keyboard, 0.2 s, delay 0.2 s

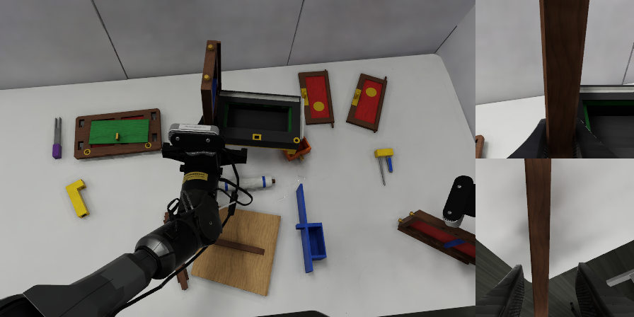R 443 629 113, 24 96 -10, 47 -3 88, 39. L -49 589 305, 5 32 95, 100 3 -7, 16. Camera 760, 0 93 37, 100 -1 0

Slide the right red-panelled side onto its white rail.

L> x16
